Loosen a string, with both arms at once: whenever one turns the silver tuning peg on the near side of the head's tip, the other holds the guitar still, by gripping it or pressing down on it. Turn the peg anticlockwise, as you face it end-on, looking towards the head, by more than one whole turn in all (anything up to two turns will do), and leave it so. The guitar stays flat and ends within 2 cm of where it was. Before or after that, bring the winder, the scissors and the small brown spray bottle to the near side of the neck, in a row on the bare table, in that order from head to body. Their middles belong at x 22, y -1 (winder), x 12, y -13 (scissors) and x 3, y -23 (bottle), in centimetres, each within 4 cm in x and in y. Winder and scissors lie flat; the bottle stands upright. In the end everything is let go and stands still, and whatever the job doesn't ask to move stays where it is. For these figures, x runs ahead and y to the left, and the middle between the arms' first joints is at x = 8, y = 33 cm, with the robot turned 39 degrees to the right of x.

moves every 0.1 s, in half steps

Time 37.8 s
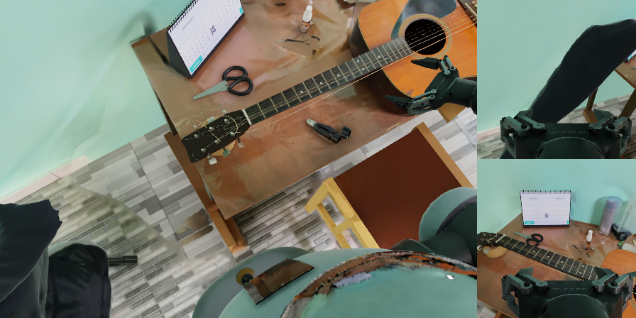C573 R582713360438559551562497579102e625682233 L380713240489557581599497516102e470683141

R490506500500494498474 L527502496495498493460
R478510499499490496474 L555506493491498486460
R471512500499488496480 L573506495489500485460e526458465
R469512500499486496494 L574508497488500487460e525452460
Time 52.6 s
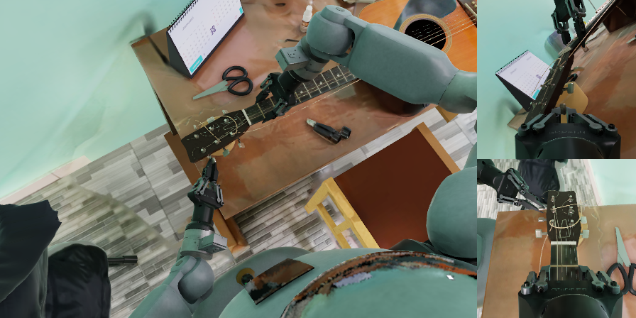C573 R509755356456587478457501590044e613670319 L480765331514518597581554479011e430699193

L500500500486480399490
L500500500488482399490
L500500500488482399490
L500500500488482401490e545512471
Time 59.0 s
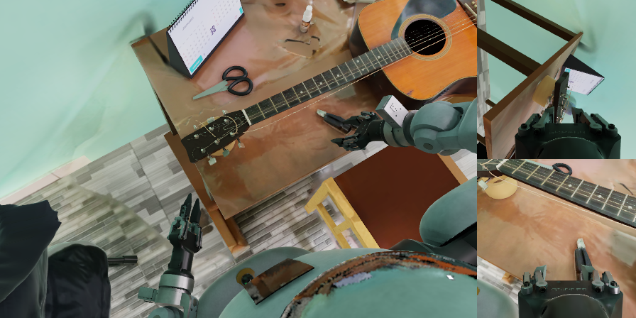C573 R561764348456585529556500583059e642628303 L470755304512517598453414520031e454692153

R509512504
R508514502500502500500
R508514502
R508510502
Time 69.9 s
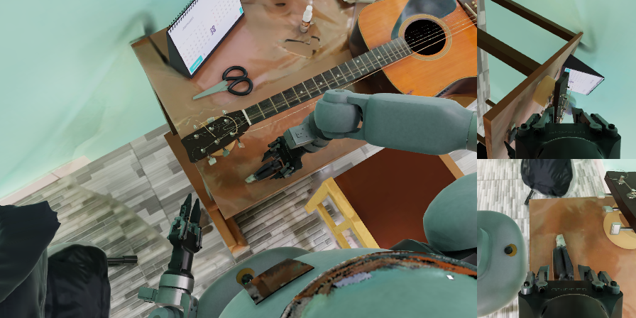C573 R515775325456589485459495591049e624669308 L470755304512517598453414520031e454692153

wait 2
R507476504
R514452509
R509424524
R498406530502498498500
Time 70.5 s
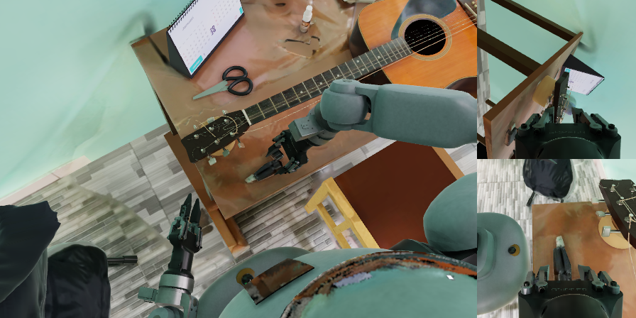C573 R517765327457589484459497591049e627664310 L470755304512517598453414520031e454692153

R483396541505496497500
R474396548505496497500
R465404562504498499494
R461412571505498497494e465510532
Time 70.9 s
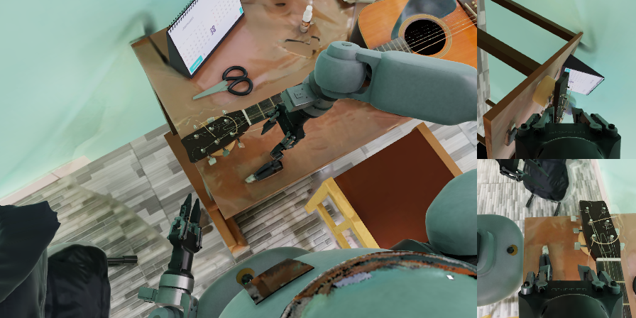C573 R513746336461591484456497590047e624660315 L470755304512517598453414520031e454692153

R458440573505498495495e452522535
R457462571
R463476568501500496500
R465488570502500492500
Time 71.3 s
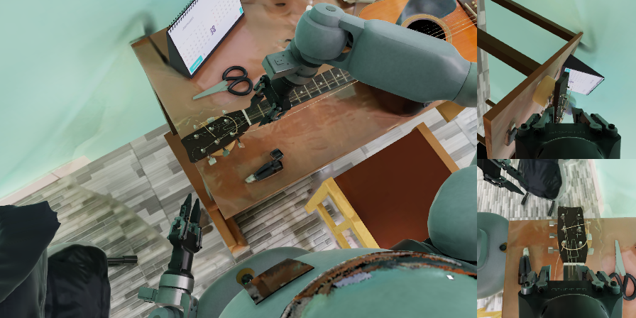C573 R505739349464592485455497589044e614664322 L470755304512517598453414520031e454692153

R461498571504500493500
R461506568501500494500
R464516566501502494500
R464526566502502492500
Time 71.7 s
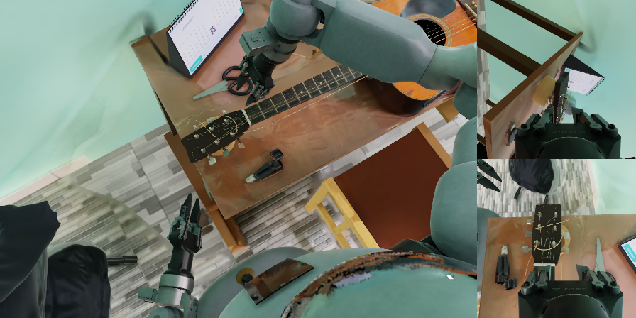C573 R497741362469594487455498589044e601666329 L470755304512517598453414520031e454692153

R465530560502502490500
R466536556502502490500e432494531
R469544553502502492500e433492527
R473548554502502490500
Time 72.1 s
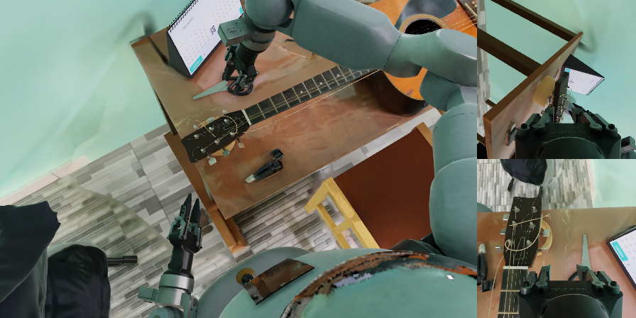C573 R490749372474596488455499589044e587666335 L470755304512517598453414520031e454692153

R475552550502502490500
R472552545504502493500
R477552540504502493500
R486534528
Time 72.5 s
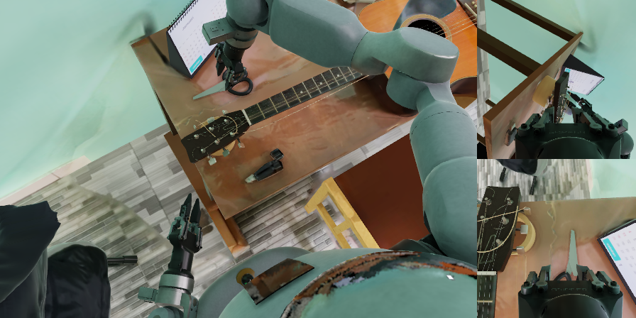C573 R485758380479597490456500590044e573668336 L470755304512517598453414520031e454692153

R492528521
R494530519501502496500
R493532513
R492524511
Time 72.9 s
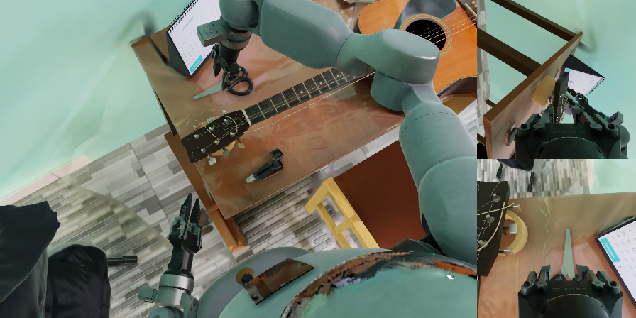C573 R483764382481598490456500590044e567669336 L470755304512517598453414520031e454692153

R496520511
R498516510
R496512507e487492503
R498510508e489492506
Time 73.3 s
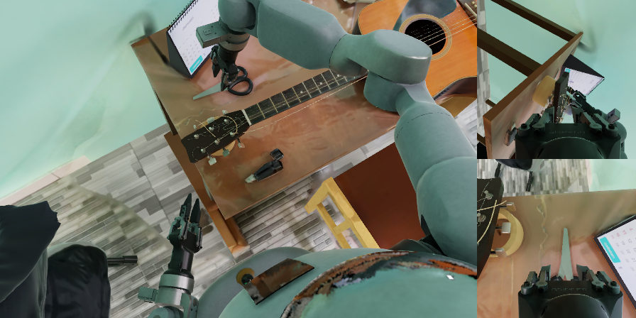C573 R483767384481598490456500590044e564669336 L470755304512517598453414520031e454692153

R498510508503500496500
R497510505
R497510504
R501506506
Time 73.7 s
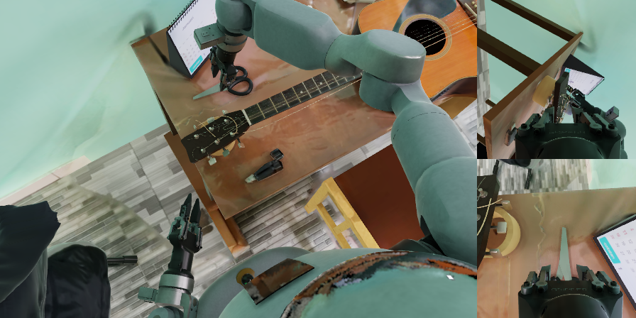C573 R482769384482598491457500590044e562669336 L470755304512517598453414520031e454692153

R501502504
hold
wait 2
R500504502
R498508502
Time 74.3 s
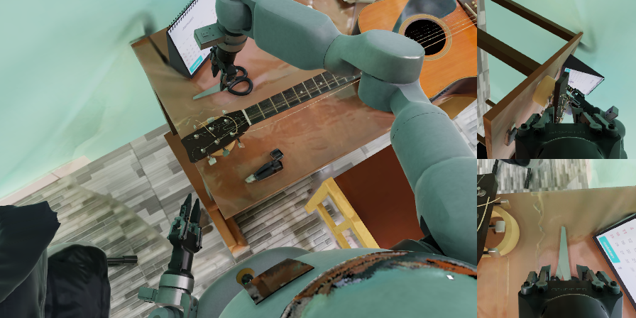C573 R482770385482598491457500590044e561669336 L470755304512517598453414520031e454692153

R498512500500502500500
R498512498
R500510498
R500510500
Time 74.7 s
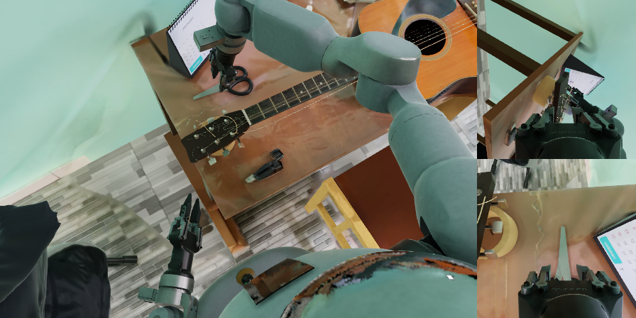C573 R482772385482598492457500590044e560669336 L470755304512517598453414520031e454692153

R500512500
R498512498
R498512498500502500500
R498510498
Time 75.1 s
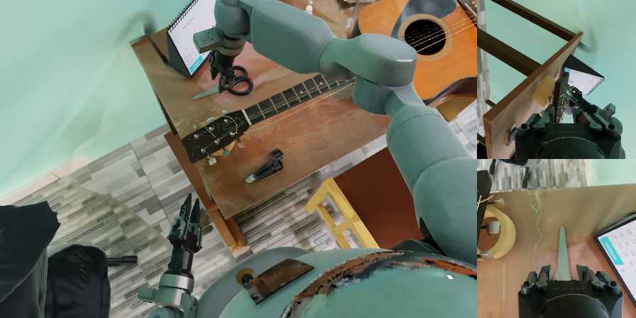C573 R481773385482598492458500591044e559670335 L470755304512517598453414520031e454692153

R500510498
R500510498
R498512498
R498514498
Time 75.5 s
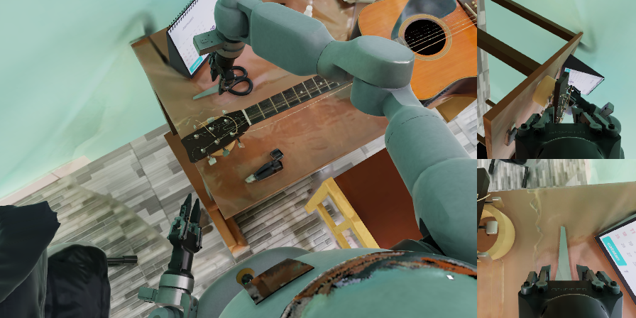C573 R481775384482598492458500591044e558671335 L470755304512517598453414520031e454692153

R498510498
R500508498
R500506500
R500508500
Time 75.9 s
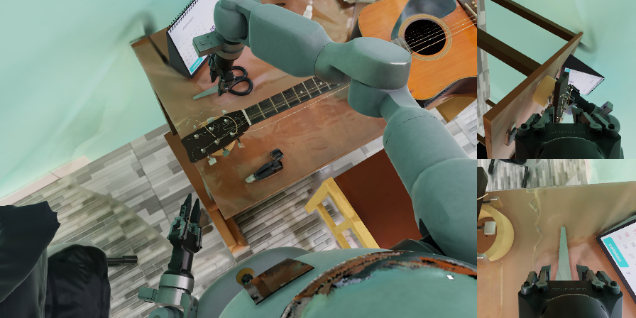C573 R481777384482598492458500591044e557671334 L470755304512517598453414520031e454692153

R500508500
R500508498
R500508498
R500500500
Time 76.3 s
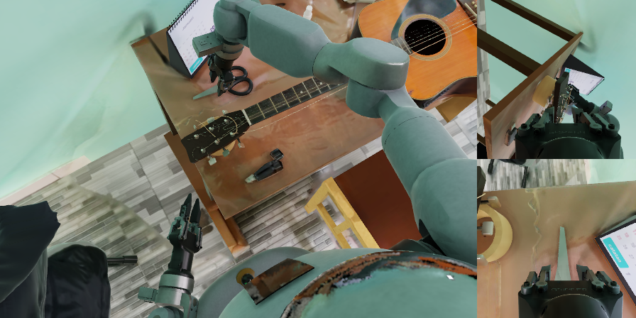C573 R480777384482598492458500591043e556671334 L470755304512517598453414520031e454692153

R500500500
hold
hold
R502500500500500500460
R502500500500500500460
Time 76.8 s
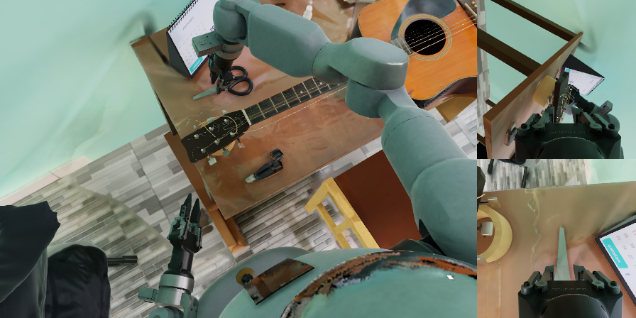C573 R480777385482598492458500591028e556671334 L470755304512517598453414520031e454692153

R500500498500500500468
R500500498500500500478
R502500500500500500478
R502500500500500500478
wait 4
R505476497
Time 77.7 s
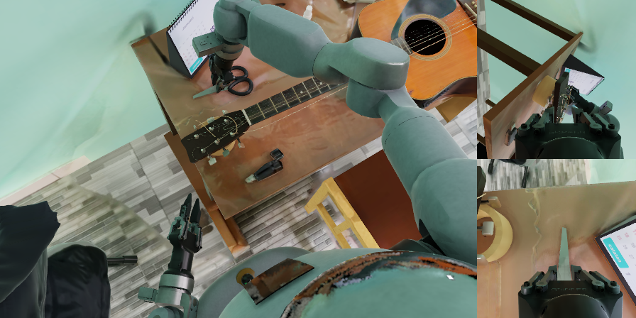C573 R481777384482598492458500591023e558671334 L470755304512517598453414520031e454692153

R509450494
R523422488500494500490
R531406478500488500490
R545402472502486500490
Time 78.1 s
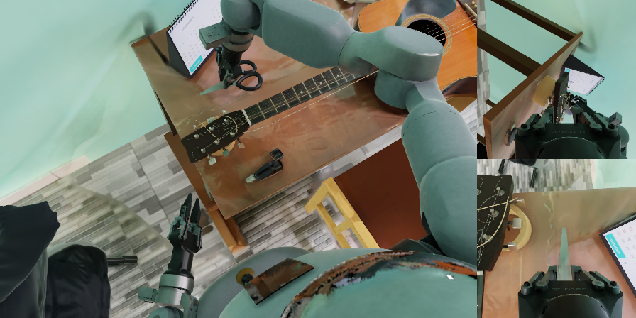C573 R487762380484598490454501589023e571666337 L470755304512517598453414520031e454692153

R550406465502486500490
R558412457500486500490
R559416453500484500490
R554438454502486500490
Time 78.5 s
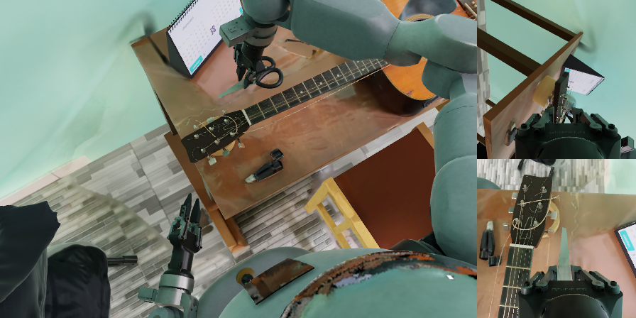C573 R500746372486598489446502584023e589659338 L470755304512517598453414520031e454692153

R548456455502490500490
R547466451500492500490e563462491
R527480471e539464498
R530486474502494500490
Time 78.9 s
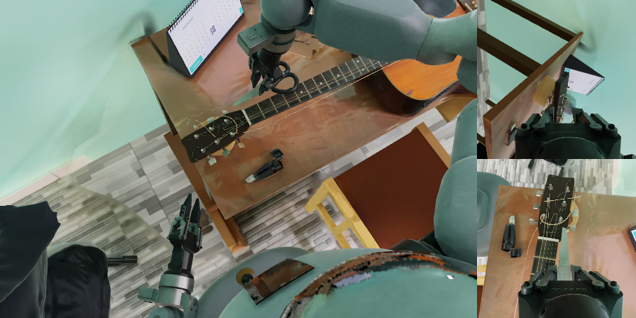C573 R508741364486598488442502581023e600653336 L470755304512517598453414520031e454692153

R541488460502492500490
R554490448502492500490
R532494464
R530500463
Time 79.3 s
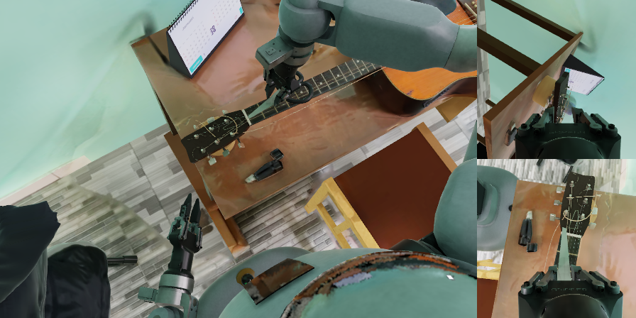C573 R516739357487598489439501579023e609650332 L470755304512517598453414520031e454692153

R540504457502496502490e545476481
R554508448500494500490e555472473
R534504466
R529514469502494500490
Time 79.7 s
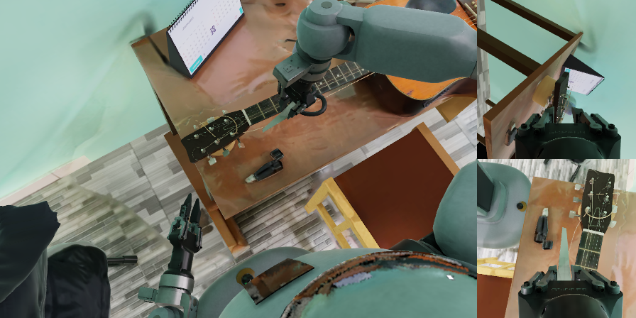C573 R524741349487598489437500577023e617647328 L470755304512517598453414520031e454692153

R538528465502494500490
R553536454500494500490
R530522472
R529530479498496500490
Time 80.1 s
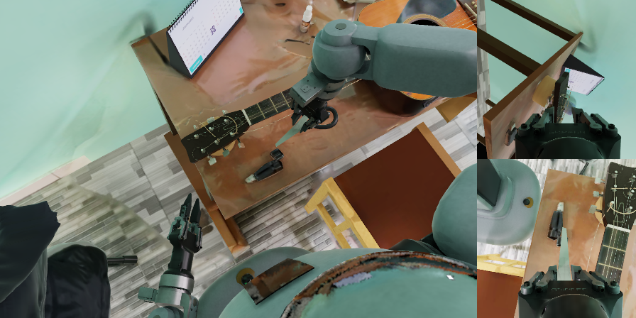C573 R532746342487598489434499575023e623645323 L470755304512517598453414520031e454692153

R530546484500494502490
R543562478
R529540488
R524542495498498500490
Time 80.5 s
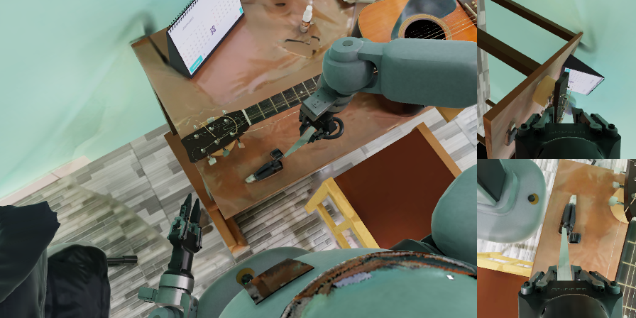C573 R537756339486598488432499573023e626645321 L470755304512517598453414520031e454692153

R522554501500496502490
R532566494498496500490
R520544494
R510538500
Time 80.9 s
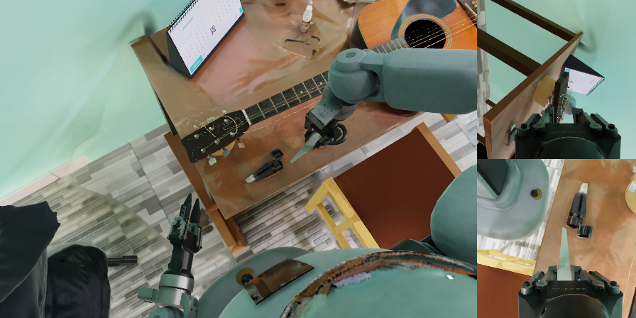C573 R542766339486598487430499572023e626648320 L470755304512517598453414520031e454692153

R504536503e495524497
R506536499498498500490e495524495
R502528500
R502524502
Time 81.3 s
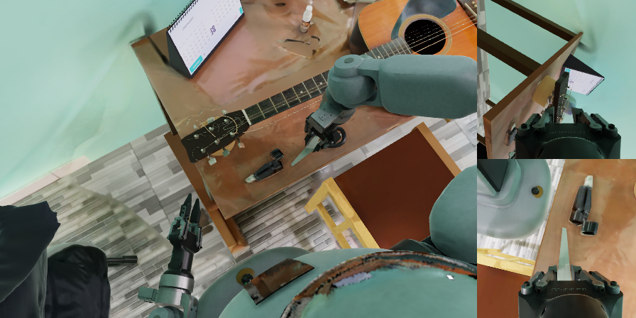C573 R543772339486598486430500571023e625651320 L470755304512517598453414520031e454692153

R500518502
R502516500
R500514502
R500512502
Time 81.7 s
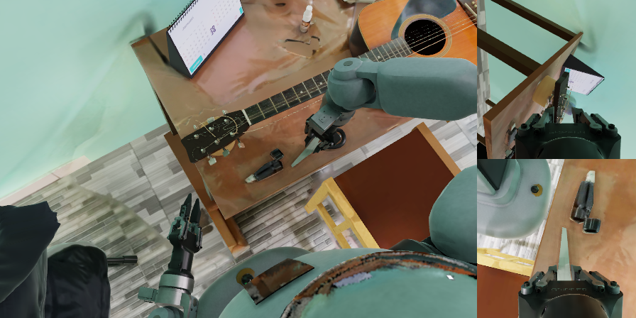C573 R544775339486598486430500571023e624652320 L470755304512517598453414520031e454692153

R500512502
R500512502
R500510500
R498504500
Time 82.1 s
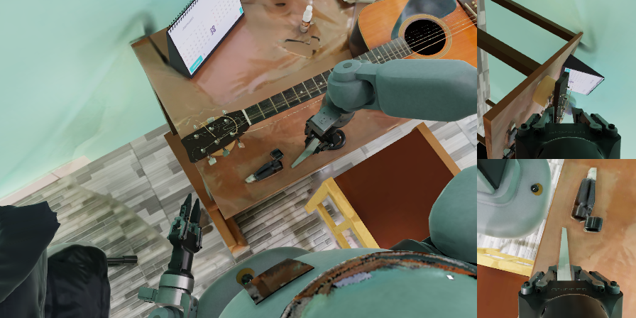C573 R544777339486598486430500571023e624653320 L470755304512517598453414520031e454692153

hold
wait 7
R500500502500500502517
R500500502500500502517
R502500500500500500515
